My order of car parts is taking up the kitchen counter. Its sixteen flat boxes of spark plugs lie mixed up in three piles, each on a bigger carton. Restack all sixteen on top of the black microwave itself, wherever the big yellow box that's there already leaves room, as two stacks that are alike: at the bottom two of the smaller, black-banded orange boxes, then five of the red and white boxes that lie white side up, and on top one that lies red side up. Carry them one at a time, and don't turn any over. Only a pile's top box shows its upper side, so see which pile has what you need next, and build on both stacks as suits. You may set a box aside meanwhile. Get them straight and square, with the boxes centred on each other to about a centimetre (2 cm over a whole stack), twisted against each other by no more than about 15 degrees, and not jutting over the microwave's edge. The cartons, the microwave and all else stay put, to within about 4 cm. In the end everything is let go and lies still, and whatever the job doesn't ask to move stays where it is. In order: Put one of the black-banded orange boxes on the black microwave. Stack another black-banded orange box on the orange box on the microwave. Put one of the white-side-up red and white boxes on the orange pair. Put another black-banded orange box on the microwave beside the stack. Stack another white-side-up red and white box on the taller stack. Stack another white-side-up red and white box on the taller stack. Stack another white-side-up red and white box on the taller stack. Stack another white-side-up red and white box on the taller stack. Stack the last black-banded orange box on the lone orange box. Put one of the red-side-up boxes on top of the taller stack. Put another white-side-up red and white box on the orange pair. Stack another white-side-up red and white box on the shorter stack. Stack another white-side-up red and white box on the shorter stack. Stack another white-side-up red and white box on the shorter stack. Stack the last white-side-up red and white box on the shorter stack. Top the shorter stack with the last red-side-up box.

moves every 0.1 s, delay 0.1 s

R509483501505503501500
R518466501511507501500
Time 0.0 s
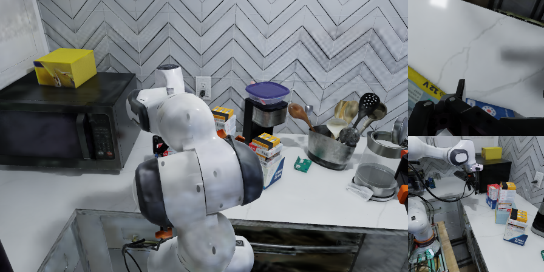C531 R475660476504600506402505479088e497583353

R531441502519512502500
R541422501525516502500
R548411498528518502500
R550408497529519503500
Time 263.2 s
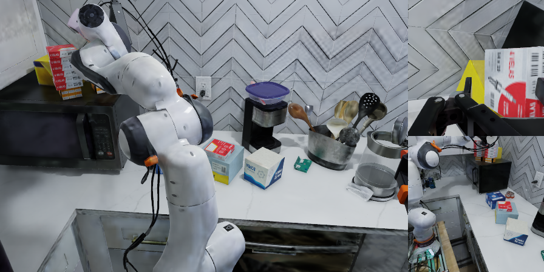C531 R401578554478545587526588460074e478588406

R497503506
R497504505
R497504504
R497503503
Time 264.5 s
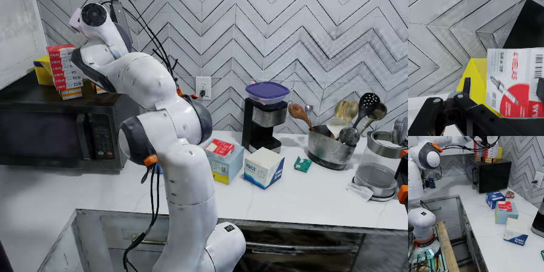C531 R401577554476545586527588461081e478588406

R551516457496510500500
R565543459493517500500
R575562460490521500500
R583570459489524501500
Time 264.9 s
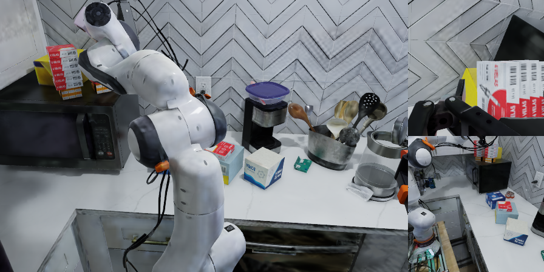C531 R413578546483546587523588458088e486583396

R587571456489525501500
R588570453490526501500
R587569452490526501500
R586568451491526501500
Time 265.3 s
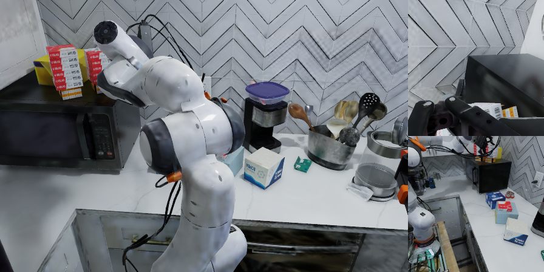C531 R435597540503555583511583445088e494581386

R586567452492526501500
R586566453492526501500
R585566453492526501500
R584565454493526500500
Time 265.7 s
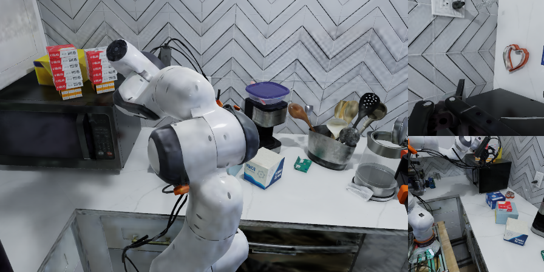C531 R458616531522563574495577436088e499580377

R583564455493526500500
R583563455493526500500
R582562455493526500500
R578559457494523499500
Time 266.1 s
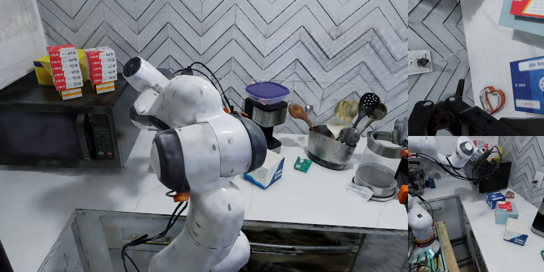C531 R481635522538570560478570432088e501580373

R575556459496520499500
R563546464498514499500
R552538467500509499500
R532523474502504500500
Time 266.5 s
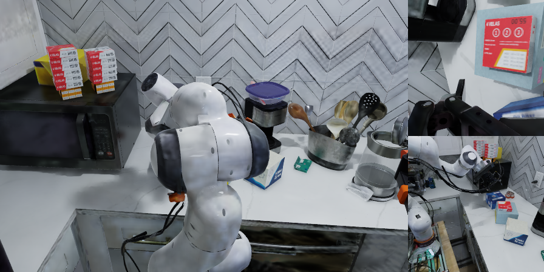C531 R501650515549574547466566432088e502580371

R518513480503501500500
R508506484
R505504486
R504504488
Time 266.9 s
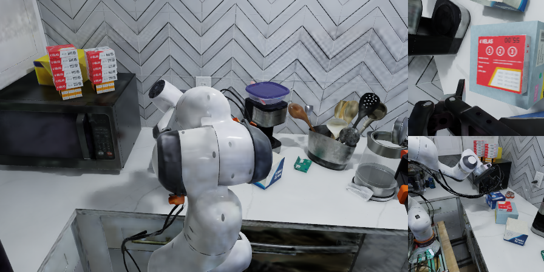C531 R506654512550574546465565433088e503580369

R504504488
R504504489
R502503492
R501502495
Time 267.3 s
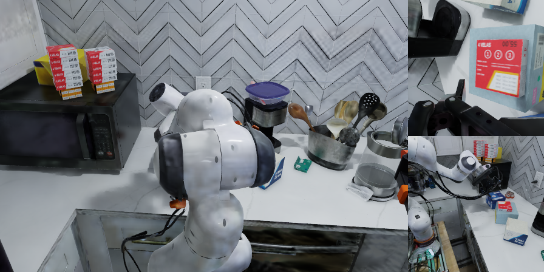C531 R507655510550572547465567434088e504581366

R499501498
R498500501
R498500502
R498500503
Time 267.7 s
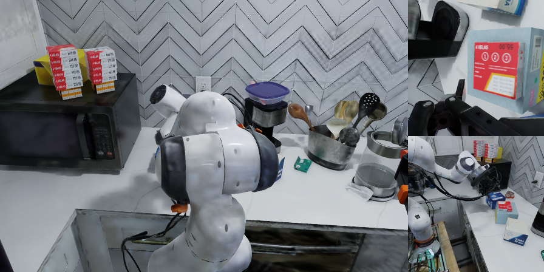C531 R508655508550572548465567435088e505581364

R499500503
R500500502
R501500502
R501500502
R501500502
R500500502
R500499502
R500499502
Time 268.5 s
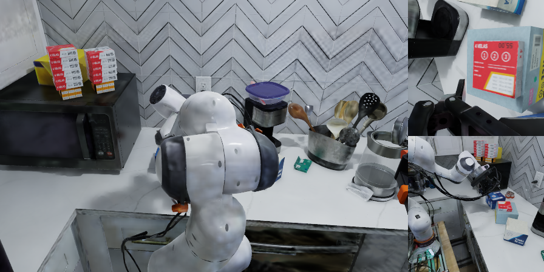C531 R507655508550572548465567435088e505581365

hold
hold
hold
hold
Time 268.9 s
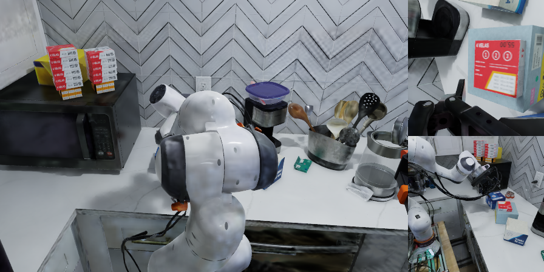C531 R507655509550572548465567435088e504581365

hold
hold
R513503522496501502460
R526507545493501503460
R534512561490500505460
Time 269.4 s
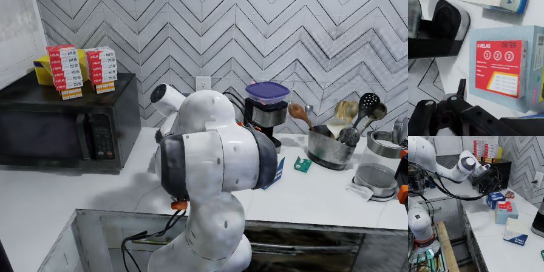C531 R509655511550573547464567435081e504581368

R535517572488499506460
R530521571488498506460
R526522568489498506466
R522523561492497505476
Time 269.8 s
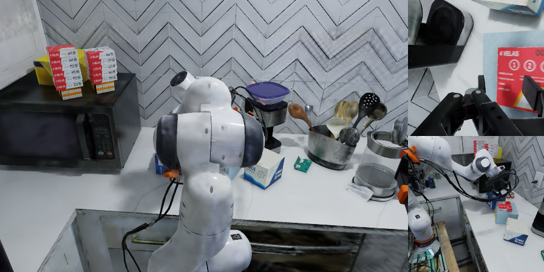C531 R520659526546581537459556428043e501581385

R520523555494497503485
R518529545497497502495
R517534537
R512532523
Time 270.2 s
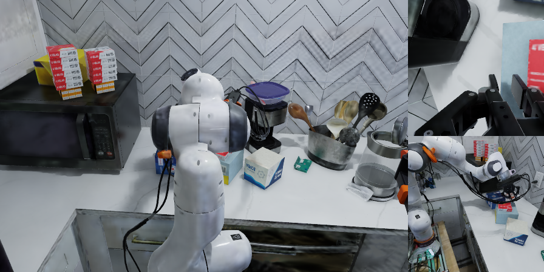C531 R524666538544584532458550424023e497584401

R508526512
R501514498
R496504488502499502500
R490499477502499502500
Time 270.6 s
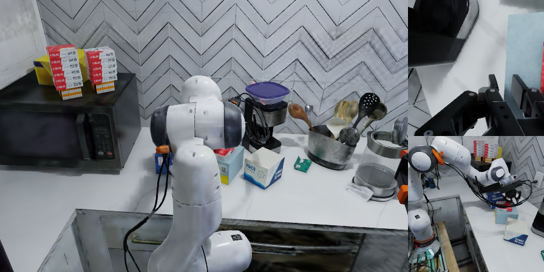C531 R526676543544584530459549423023e495586408

R485497467503499502500
R481496462503499503500
R481495459502499503500
R486496465502499503500
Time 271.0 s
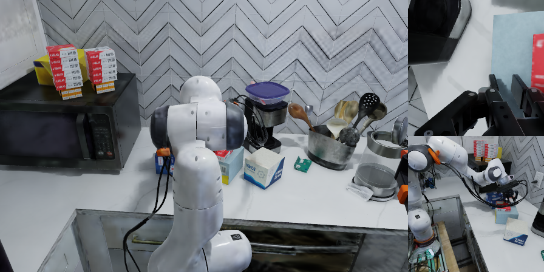C531 R522675538544584531460550423023e496585404

R491496473
R495482479505500500506
R497467484509500497506
R486462466517500492519
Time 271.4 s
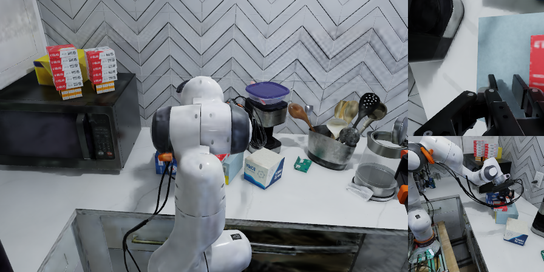C531 R520673533544583534460552424027e497583397

R476463445523500489514
R465475424526500489524
R461485410527499489515
R469503416527499489514
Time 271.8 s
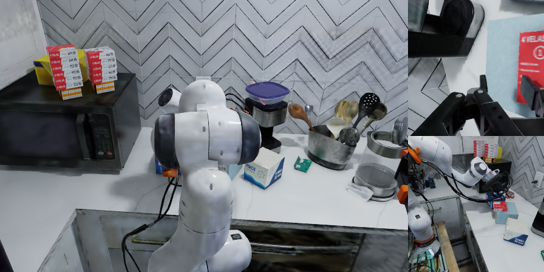C531 R512663524554567550468572438047e500580382

R479517427527499488508
R491531446525500489500
R498540462523500489500
R507540482518500491500
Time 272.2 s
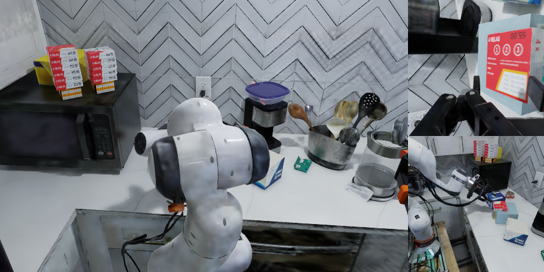C531 R503665508560546565478588458057e501580366

R511539497515500493500
R516528510510501495500
R518519518507501496500
R516511519503501498492
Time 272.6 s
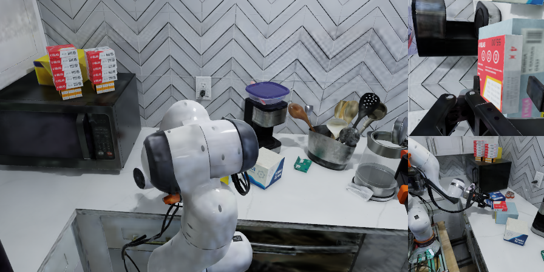C531 R505674505563526573487596477057e497580373

R514505518501501499492
R511504512500500500460
R508503506499500500460
R507502501499500500460
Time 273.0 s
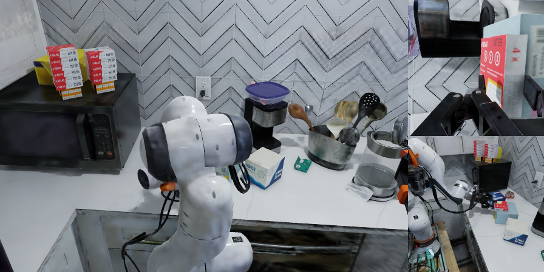C531 R508675511564522573489597480042e495580379

R506500498498500500462
R505497496498500500472
R505493495498500500474
R504482494498500500474
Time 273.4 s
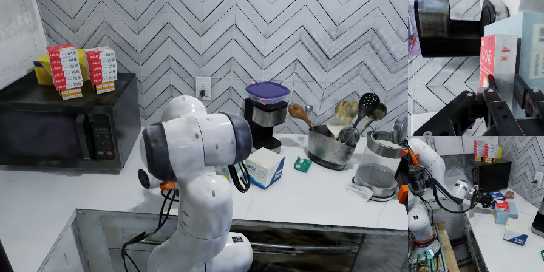C531 R508675511564522573489597480026e495580379

R504472492498500500474
R503461489
R502454487497500501490
R501465487497500501490
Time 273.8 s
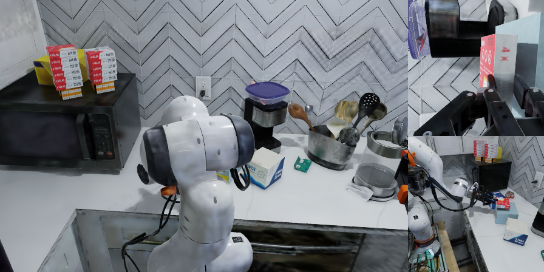C531 R508668511565521573489598482026e496580375

R502478488497499501490
R502492490496499500490
R503501491495499500490
R504504491495499500490
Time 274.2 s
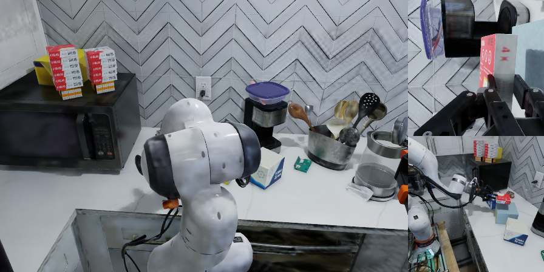C531 R507659511565520573489598483026e498580369

R504504491495499500490
R504502492497500500490
R504500493
R502498495
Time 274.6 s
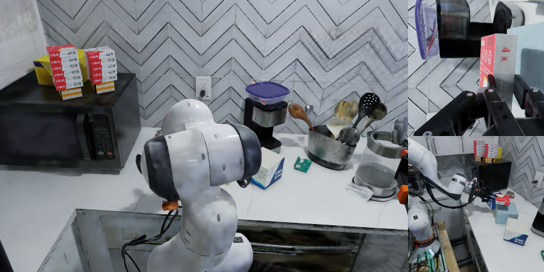C531 R508661509564523573489597479026e498580367

R500499498
hold
hold
hold
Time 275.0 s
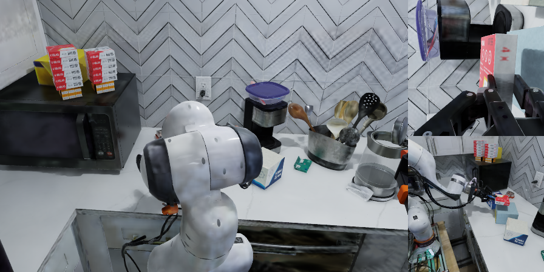C531 R508660508564523573489597479026e498580366

hold
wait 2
R488488504499496500490
R477476507499493500490
R461456509498487500490
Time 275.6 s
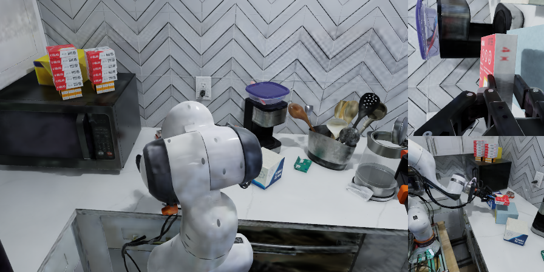C531 R507660508563524574489597478026e498581365

R451440509499484500490
R445429507499481500490
R443426505499480500490
R442427505498480500490
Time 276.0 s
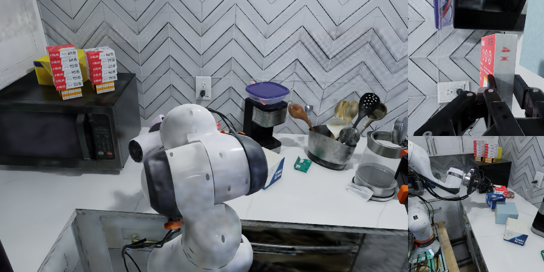C531 R493645512551526582493596474026e500582358

R443429506498480500490
R444432508497480500490
R444433510497480500490
R443435513497480500490
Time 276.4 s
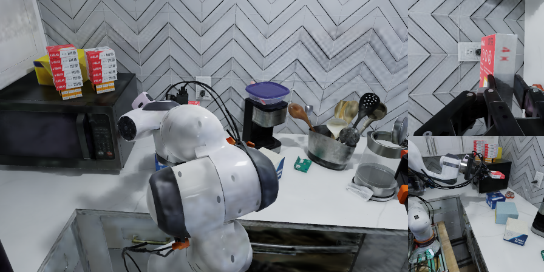C531 R476623512534527590498596472026e503584351

R442436515497480500490
R441438518497480500490
R439440521496480500490
R437442526496480500490
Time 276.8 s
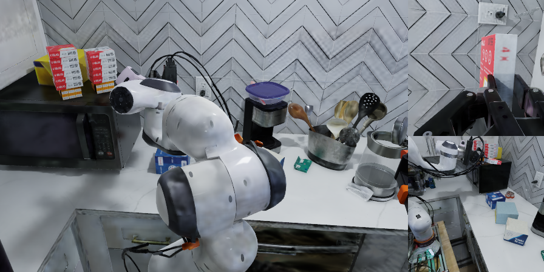C531 R459603513515529595504595470026e506584352

R434444530496480499490
R432447535496480499490
R430449538496480499490
R427453544497480499490
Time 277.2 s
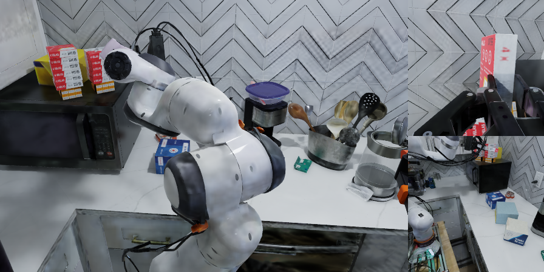C531 R442585517496532595510594468026e508582361

R425455548497480499490
R423463554497480499490
R421468559498481498490
R423479564499485498490
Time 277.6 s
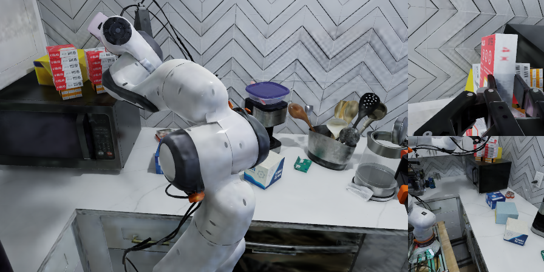C531 R424571527476536590516593467026e503580377

R426488567501489498490
R437497561502494498490
R447503555502497498490
R461511540502499498490
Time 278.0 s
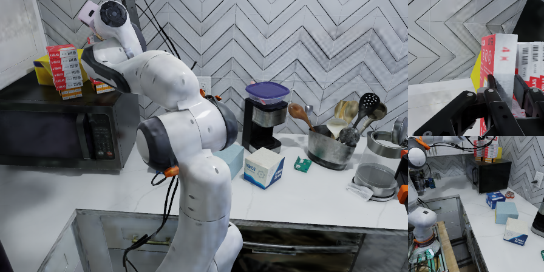C531 R408568542466538586520592467026e490582393

R473517528
R482513517
R488508511
R491503507
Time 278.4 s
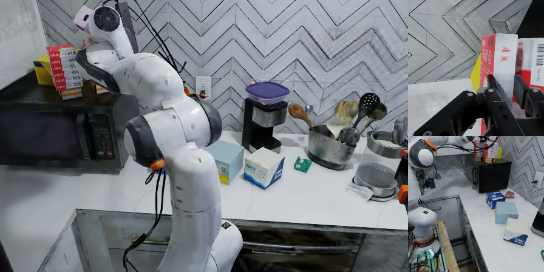C531 R401573549466537586521593468026e483585400

R492501506
R492502505
R492503505
R491504505
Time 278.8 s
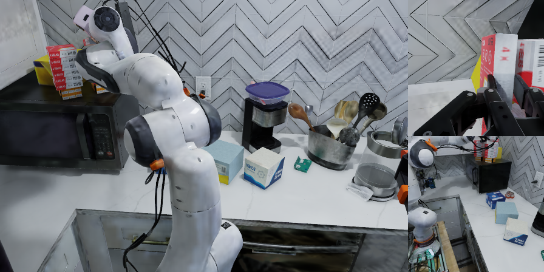C531 R401572549466537586521593469026e482585400

R492503504
R495502503
R498500502
hold
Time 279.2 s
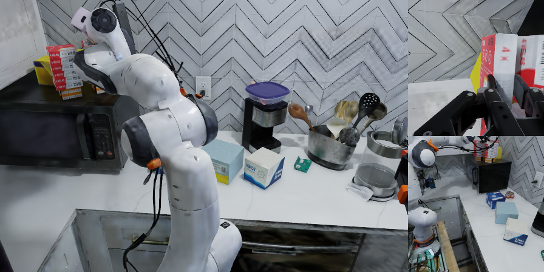C531 R399573550466537586522593469026e480586401

R502499499
R502500499
R501501498
R501501498
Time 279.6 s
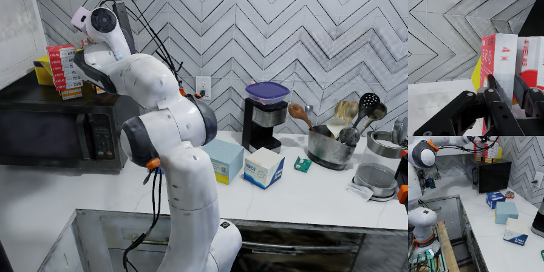C531 R399573551466536587522593469026e480586402

R501501498
R500503499
R499506499500502499490
R499507499
